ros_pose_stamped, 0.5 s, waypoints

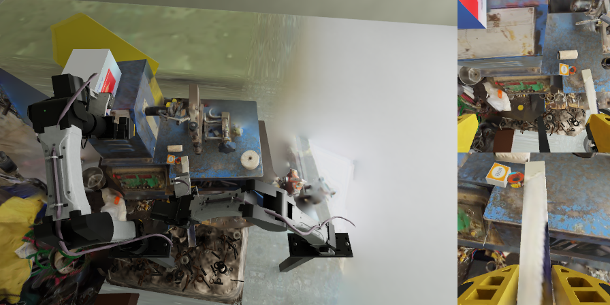R 190 158 314, 78 10 -62, 17 -98 5, 26. L 275 351 576, 46 -2 -89, -1 -100 1, 94. Camera -163 -9 1193, 50 1 -86, 0 -100 -1
right_pose: {position: {x: 0.1895, y: 0.1584, z: 0.3137}, orientation: {x: -0.897, y: -0.087, z: -0.434, w: 0.015}}
right_gripper: {position: 0.0257}
left_pose: {position: {x: 0.2749, y: 0.3505, z: 0.5756}, orientation: {x: 0.972, y: -0.006, z: 0.234, w: 0.008}}
left_gripper: {position: 0.0940}

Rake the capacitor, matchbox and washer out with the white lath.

right_pose: {position: {x: 0.1892, y: 0.1580, z: 0.3243}, orientation: {x: -0.894, y: -0.079, z: -0.441, w: 0.022}}
right_gripper: {position: 0.0000}
left_pose: {position: {x: 0.2750, y: 0.3505, z: 0.5758}, orientation: {x: 0.972, y: -0.006, z: 0.235, w: 0.008}}
